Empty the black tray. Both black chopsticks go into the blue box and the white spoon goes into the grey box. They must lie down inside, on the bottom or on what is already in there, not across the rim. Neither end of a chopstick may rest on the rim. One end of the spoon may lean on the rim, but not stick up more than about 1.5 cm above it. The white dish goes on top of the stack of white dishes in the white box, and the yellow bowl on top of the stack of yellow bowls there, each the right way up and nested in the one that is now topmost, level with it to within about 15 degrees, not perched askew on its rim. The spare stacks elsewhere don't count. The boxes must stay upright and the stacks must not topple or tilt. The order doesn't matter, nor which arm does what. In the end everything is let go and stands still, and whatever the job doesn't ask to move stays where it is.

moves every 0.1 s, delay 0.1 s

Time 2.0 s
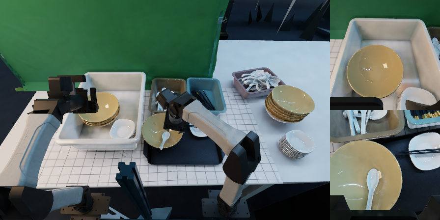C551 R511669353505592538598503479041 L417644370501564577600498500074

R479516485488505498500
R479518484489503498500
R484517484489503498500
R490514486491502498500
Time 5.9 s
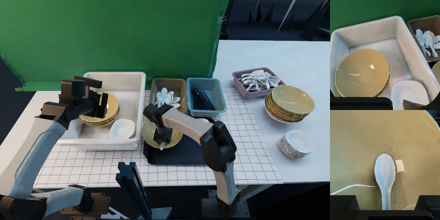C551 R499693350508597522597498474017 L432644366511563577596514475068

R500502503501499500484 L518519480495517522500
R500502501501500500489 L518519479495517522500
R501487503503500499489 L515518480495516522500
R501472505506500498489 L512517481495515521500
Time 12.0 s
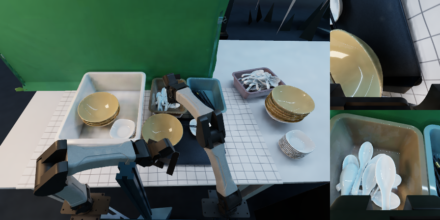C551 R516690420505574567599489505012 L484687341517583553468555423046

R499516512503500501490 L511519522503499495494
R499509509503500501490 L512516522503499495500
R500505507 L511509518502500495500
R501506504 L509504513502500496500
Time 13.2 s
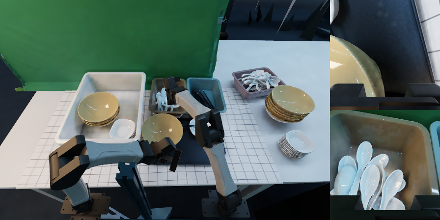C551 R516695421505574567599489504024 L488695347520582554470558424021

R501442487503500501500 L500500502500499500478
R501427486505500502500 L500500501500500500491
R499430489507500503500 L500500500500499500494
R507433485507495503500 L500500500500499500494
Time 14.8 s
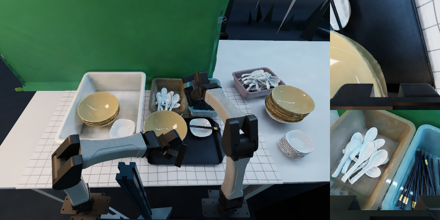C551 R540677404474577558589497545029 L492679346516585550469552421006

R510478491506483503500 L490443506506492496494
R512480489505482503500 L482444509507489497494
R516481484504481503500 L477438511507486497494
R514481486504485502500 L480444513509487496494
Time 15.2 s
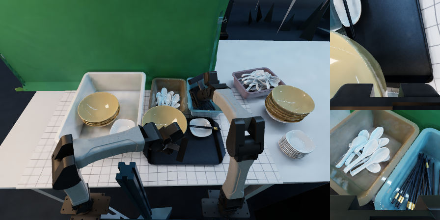C551 R546676402462575554581499558029 L489666346513586549475551418006

R516482484503485502505 L474448517509486497494
R515483482503483502505 L467452518509484499494
R518484480502481502500 L461450520509482499494
R513483483502484502500 L469455518510485499494
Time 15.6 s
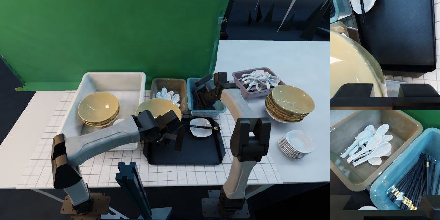C551 R552676399455574549574501568034 L483658349508586550485551415006

R515483484503484502500 L465463520510485500494
R515482486504483502500 L461471521509485501494
R518483485504481503500 L455473524509484500494
R513486488503484502500 L463472522510486499494
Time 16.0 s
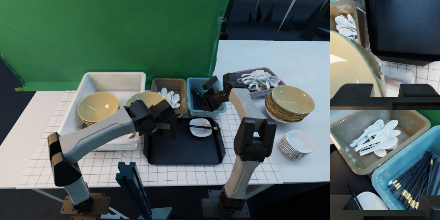C551 R559675395447573543564502577034 L473655354498586550496550414006

R515494486502484502500 L463472522511487499494
R515502483500483502500 L462471522512487498494
R517506480499481502500 L457471524512486498494
R513502484500485502500 L462472521512488498494
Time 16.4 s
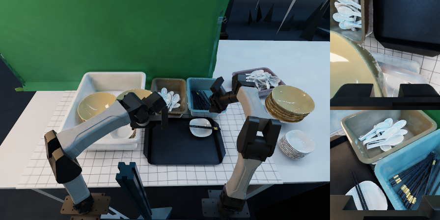C551 R565676391440572535552503585034 L463655360491587549506550413006

R515506481501485501500 L461472520513488499494
R514510478502484501500 L460472519513488499494
R516516476502483501500 L455472521513487500494
R512516480501486502500 L462472519513489500494
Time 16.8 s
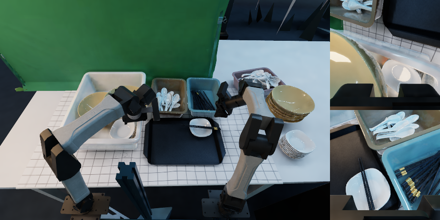C551 R571679386436572527541502591034 L452654365484587548518550415006

R510518480500488501500 L461474520513489500494
R507516482501489501500 L461475521512490501494
R508516481501489501500 L456476523512489501494
R506512486501491501500 L463476520512491502494
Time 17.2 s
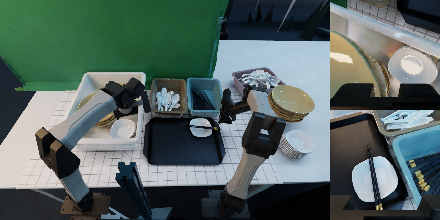C551 R575686380433571520531503595034 L441654370478586546528550418006

R504506491501494501500 L464483518512492502494
R500501496502496501500 L467489517512494502494
R498497497502497501500 L467493517511495502494
R498497498 L467489516512495502494
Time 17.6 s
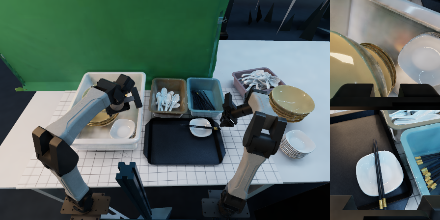C551 R577688379432571517527503596034 L430658374473586542534550420006

R497497498 L477480514513497501494
R497497498 L484479512514499500494
R498497498 L487479511514500500494
R498497498 L486481509513500500494
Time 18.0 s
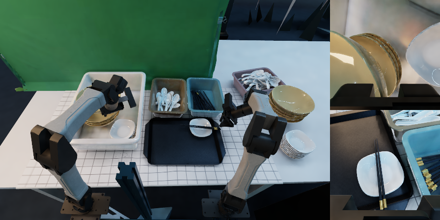C551 R576688378431570517526502597034 L424661376471586542537551422006

R499497499 L485480509512499501494
R500497500 L486479509512499501494
R500497500 L489478509513499501494
R500497501 L490479509513500501494
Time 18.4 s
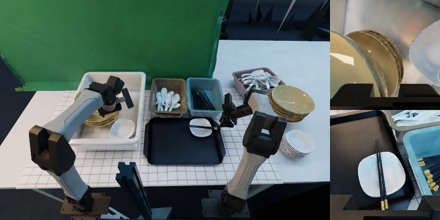C551 R576688378430570516526503597034 L421663377470586542538551423006

R500497501 L489479508513500501494
R501497501 L490477508513500500494
R501497501 L492474508513499501494
R501497501 L495473508513500501494
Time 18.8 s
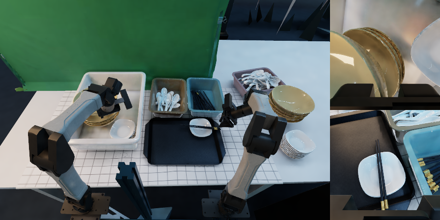C551 R576688378430570516526503597034 L419665377470586541539550423006

R500497501 L496472508513500501494
R500497501 L496472507512500501494
R500497501 L496473507512500501494
R501498501 L496475506511500501494
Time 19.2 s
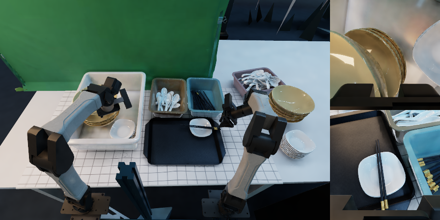C551 R576688378430570516526503597034 L419663378471585544539553424006

R501498501 L496481505508499502494
L496489503505499502494
L496497502501499502494
L498500502
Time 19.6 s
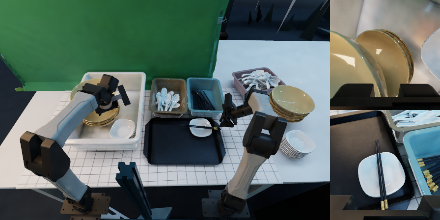C551 R576688378430570517526503597034 L418658379471581551539558429006

hold
hold
hold
hold
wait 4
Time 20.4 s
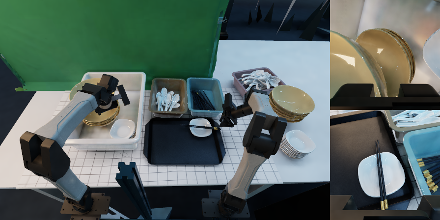C551 R576688378431570517526502597034 L418658379471581551539559429006

hold
L500502499
hold
hold
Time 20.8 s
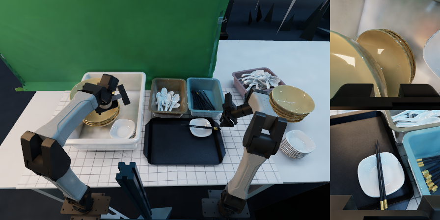C551 R576688378431570517526502597034 L418658379471581551539559429006

hold
R487508500499497500500 L498513500500501499494
R474517501499493500500 L496526502
R473519501499492500500 L496530502500502498494
R466526500499491500500 L497533501501502497494
R465531500499491500500 L500531505503503495494
R474530500498494500500 L503523507504504494494
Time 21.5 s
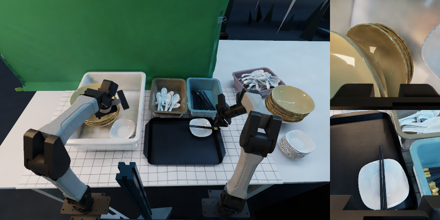C551 R567691379430570511516501599034 L414669379469582548538557427006

R477530501498496500500 L505520506505504494494
R479533502 L507519506505503495494
R484532499497500500500 L508516504505503496494
R488527498496500500500 L507511502504503496494
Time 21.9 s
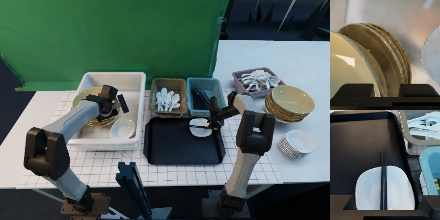C551 R560697380429570509512499599034 L414676380470582549538557427006

R493521499496501500500 L507506503503503496494
R496519499496501500500 L507503502503502496494
R496519497496501501500 L507503501503502496494
R496519495495500501500 L507504500502502496494
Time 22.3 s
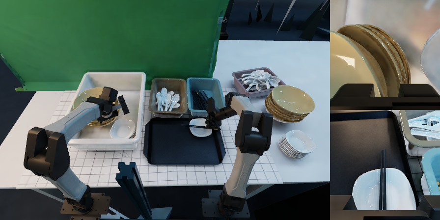C551 R559697381430570511512498599034 L414677380471581550538558428006

R495519494495500501495 L506504499502502496494
R496519493494500501495 L506505498501502496494
R495519493494500501500 L506503498501502497494
R496518493494500500500 L505499499501502497494
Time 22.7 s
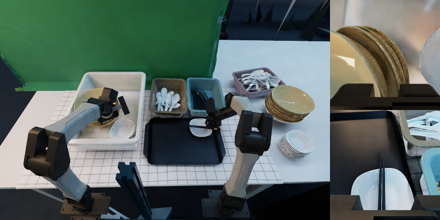C551 R559699381429570510513498599028 L415679380473582550539557427006

R497514494496500500500 L503497500
R499505498 L501497500
R501499502
R502497503501500499472 L500500500500500501514
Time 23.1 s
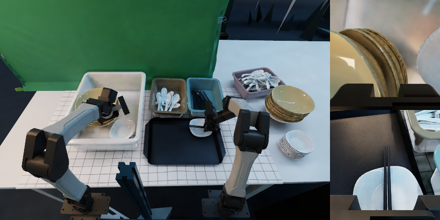C551 R557703379429570507513503599028 L416677380475582552539557428006

R502497502501500500472 L500501500500500501512
R502497501501500500485 L499501500500500501511
R502497502501500500490 L498504497
R502497502501500500490 L499506497497500501500
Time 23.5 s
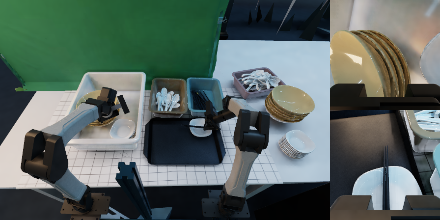C551 R557703379429570507513503599011 L416676381475580554540559430017

R501497501501500500490 L499507496497500501500
R501497501 L499506497497500501500
R503480493501498503490 L503492487497500501500
R505464486501496505490 L508476479
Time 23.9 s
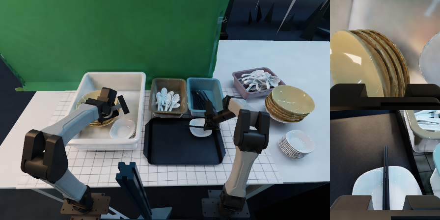C551 R557702379429570506512503599011 L416677381475581553539559429017

R504442484502501508490 L519461472498497497509
R502424485503507511490 L530447470500494493509
R498421490504513511490 L537454476500490487508
R494428497503516511490 L537472476497487484500
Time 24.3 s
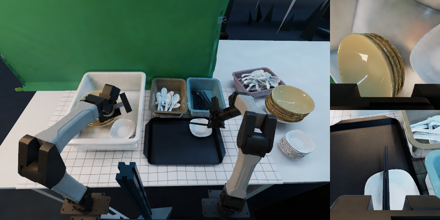C551 R560686376425566512516501599011 L424662376478579557542560432027

R493447499500515509490 L529493476492486485500
R494467509497518507490 L533506475489486484500
R497481518496521506490 L540511476489486481500
R498487520498519504490 L537512478490488483500
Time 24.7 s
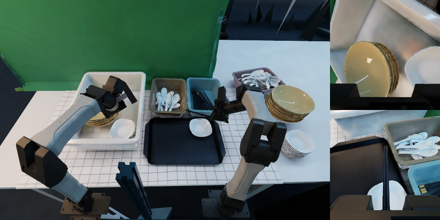C551 R560674378425562524532503595011 L434657373482582554557553438028

R500490526500520502490 L540510478491487481500
R500493528500522501490 L543509478492486480500
R499496524499519500490 L539509481492488482500
R500497527499520499490 L542509480492488481505
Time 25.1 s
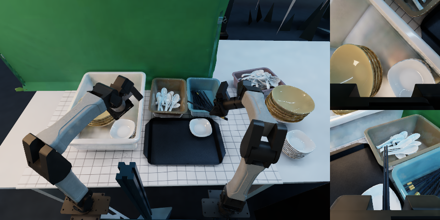C551 R560672386430561536550506587011 L445657369490585551571542444028

R502497530499522498490 L544509479492486480505
R502498526500520498490 L539508481492488482500
R502499528499521498490 L543508481493488481500
R503501530499523498490 L545508481492486480500
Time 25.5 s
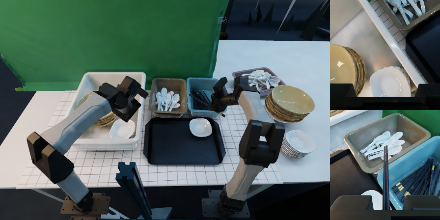C551 R560672393439563547564506576011 L455658365498587549582529451032

R503501526499520498490 L540508483493488482500
R504502529499522498490 L544508485493488481500
R505504532498523498490 L546509486493486480500
R505504530498520498490 L542509488494488482500
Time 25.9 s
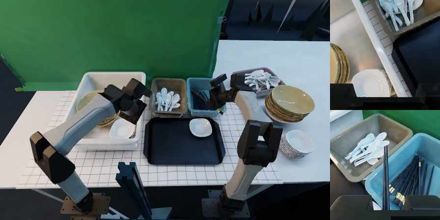C551 R561672400450566557578506562011 L466659361506588548590515460032

R505504532499522498490 L546512489494488481500
R505503533499524498490 L548514490494487479500
R504502529499521498490 L541515491493488482500
R504502532500521498490 L543519491493488482500
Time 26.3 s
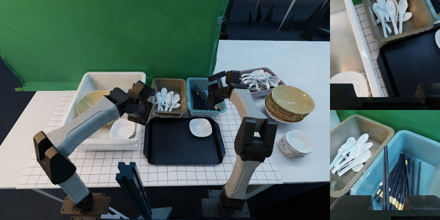C551 R562673408464568563589505546011 L477660359516586549595499470032

R505503532499523499490 L546521493493487481500
R505503528499520499490 L541521493493489483500
R505504529499522499490 L543523494493489482505
R504504530498523498490 L545524497493487480505
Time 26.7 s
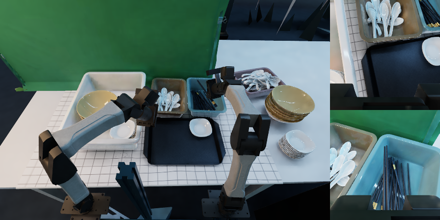C551 R563673417477569568596503529011 L488663358523583550597485480034

R504505525498520499490 L540522497493489483500
R503507524497521499490 L543524498493489482500
R505511520495522499490 L545525499493488480500
R505511518495519499490 L539523498494490483500
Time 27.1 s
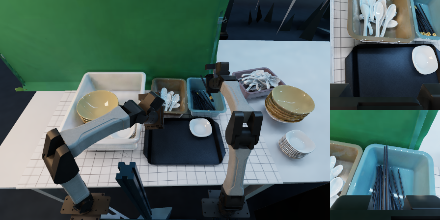C551 R563672427491569572599502511011 L498668359531579553595469492037

R504512512495516499490 L541525499494489482500
R503513505494513499490 L545525500494488480500
R503512502495510499490 L539522500494490483500
R501511500496507499490 L541524500494489482500
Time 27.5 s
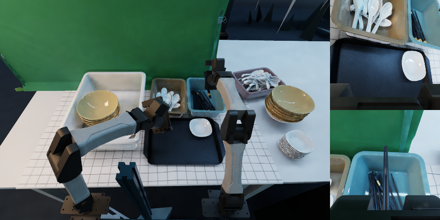C551 R565672431501570572600501497011 L510675359538574555588453503037

R500511497496504499490 L542524502495488481500
R499510498497503500490 L536522501495489483500
R498509499497502500490 L534523501495490485500
R498509499 L530520501495490486500
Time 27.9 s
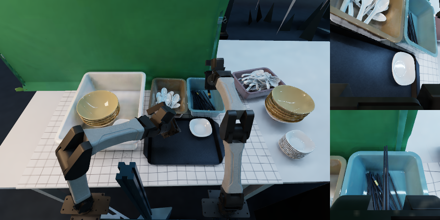C551 R565673431503571571600501495011 L519679360543569557580441510037

R498508500 L528519502496491487500
R499506499 L525519500495492489500
R500502499 L520519499495494492500
R500499500 L516518498495495493500
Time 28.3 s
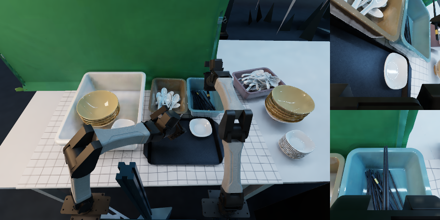C551 R564675431504573568600500494011 L526682361547564561572432516037

R500498501 L513517497495496495500
R500498501 L511518496495496496500
R500498501 L511519496495497496500
R500498501 L510521495495497497500
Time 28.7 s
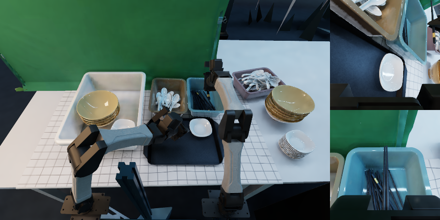C551 R564675431504573568600500494011 L530682362548561563567428519037

R500498501 L509521495495497497500
R500498501 L506521495495498499500
R500498501 L504519494495499500500
L502518494495500501500
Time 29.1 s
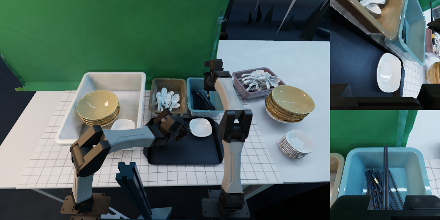C551 R564675431504573569600500494011 L532683362549560564564426520037

L502518494494500501500
L502519493494500502500
L501519493494500502500
L501516493495501502500
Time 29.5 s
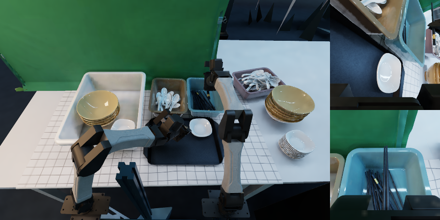C551 R564675431504573569600500494011 L532685362548560564564426522037

L500510494496501501500
L500505495
L500503496
L500503497
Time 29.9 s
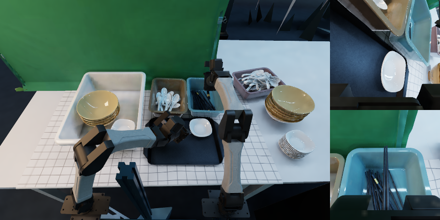C551 R564675431504573569600500494011 L532687361548562562564427524037

L500502498
hold
hold
hold
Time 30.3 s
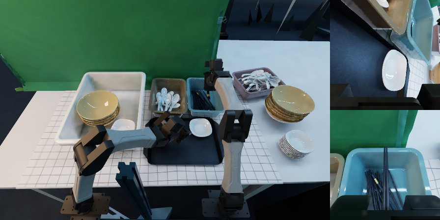C551 R564675431504573569600500494011 L532687361548563561564427524037

hold
R500514500 L507510509
R500528500 L514519518501501499500
R500542498 L520523525
R499542498 L523517529503502496500
R499522503505500500490 L521500529504502494500
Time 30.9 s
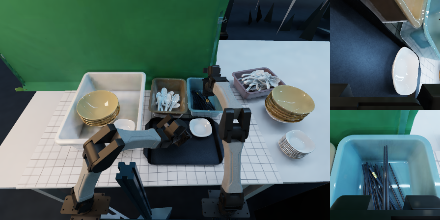C551 R565692428504577563600500494011 L535701362546568557568432527037

R499507509509500500490 L520490531506501492500
R499502511510500500490 L518489530506501493500
R499505508508500500490 L516496527505500495500
R499508505506500500490 L515501525504500497500
